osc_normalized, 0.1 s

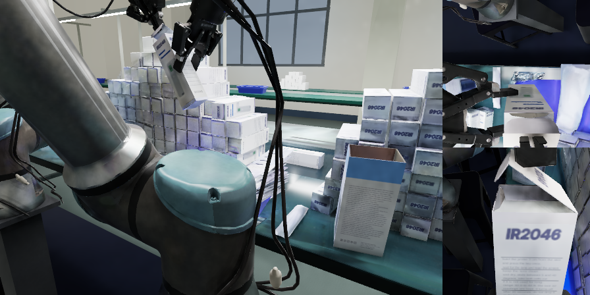R 280 -44 340, 0 50 -87, 100 -1 0, 48. L 282 34 429, 8 -50 -86, 0 87 -50, 5. Camera -245 -486 347, 80 53 -29, 55 -84 0

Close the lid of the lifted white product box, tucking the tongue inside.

[0.000, 0.000, 0.000, 0.000, 0.000, 0.000, -0.08, -0.005, -0.003, -0.007, 0.000, 0.000, 0.000, 0.87]
